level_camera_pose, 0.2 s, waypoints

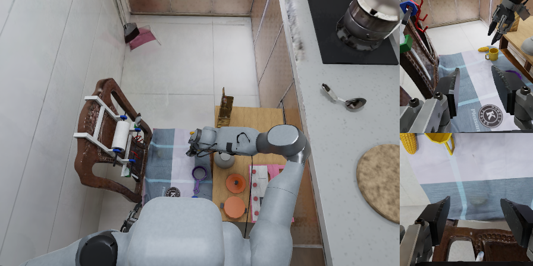R -54 1240 466, -36 92 19, -19 13 -97, 58. L -221 1092 165, 24 37 90, 97 0 -26, 34. Camera 1420, 1 91 41, 100 -1 0
R486810367464592519481513403058 L445773291524537590597500474034

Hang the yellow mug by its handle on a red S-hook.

R494818373473595514481509402063
